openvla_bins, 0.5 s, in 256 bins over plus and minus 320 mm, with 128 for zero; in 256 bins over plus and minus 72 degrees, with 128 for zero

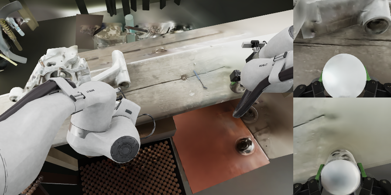R 406 -68 834, 0 29 96, 100 -4 1, 68. L -128 54 775, -23 -19 95, 93 -32 16, 70. Camera 759, 0 -45 -89

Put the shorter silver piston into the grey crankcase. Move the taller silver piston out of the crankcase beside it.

117 123 111 128 128 128 78 123 129 110 128 128 128 85
